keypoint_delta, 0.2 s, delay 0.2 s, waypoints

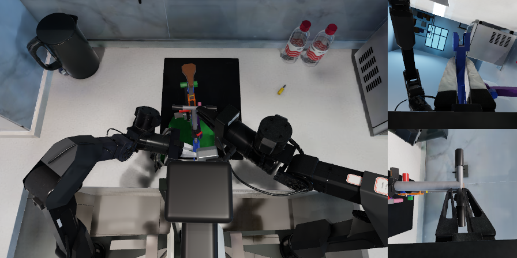R 16 553 232, -73 17 66, 0 -97 25, 8. L -4 765 187, 94 32 -13, 3 28 96, 6. Camera 929, -1 95 32, 100 1 0

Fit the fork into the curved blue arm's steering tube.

R499511502501499500500515497 L500500500500498494500502506
